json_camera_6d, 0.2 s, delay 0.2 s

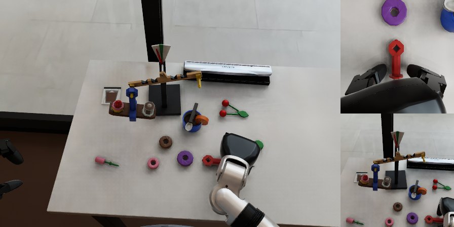R 135 121 736, -14 46 87, 16 -86 48, 35, tips -14 57 126, -15 101 124, -48 37 56. L -317 121 611, 56 29 78, -13 -90 43, 33, tips 23 65 122, 27 106 128, 51 42 48. Camera 709, -1 -50 -86
{"right": {"position": [0.135, 0.121, 0.736], "rotation": [-0.978, -0.207, -0.042, 0.161, -0.861, 0.482], "gripper": 0.035, "thumb": [-0.014, 0.057, 0.126], "index": [-0.015, 0.101, 0.124], "middle": [-0.048, 0.037, 0.056]}, "left": {"position": [-0.317, 0.121, 0.611], "rotation": [-0.816, 0.342, 0.465, -0.133, -0.895, 0.426], "gripper": 0.033, "thumb": [0.023, 0.065, 0.122], "index": [0.027, 0.106, 0.128], "middle": [0.051, 0.042, 0.048]}}

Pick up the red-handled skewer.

{"right": {"position": [0.133, 0.122, 0.736], "rotation": [-0.978, -0.204, -0.047, 0.156, -0.860, 0.486], "gripper": 0.000, "thumb": [-0.012, 0.068, 0.123], "index": [-0.012, 0.091, 0.122], "middle": [-0.048, 0.037, 0.056]}, "left": {"position": [-0.317, 0.121, 0.611], "rotation": [-0.817, 0.344, 0.463, -0.135, -0.894, 0.426], "gripper": 0.030, "thumb": [0.023, 0.064, 0.122], "index": [0.027, 0.107, 0.128], "middle": [0.051, 0.042, 0.048]}}
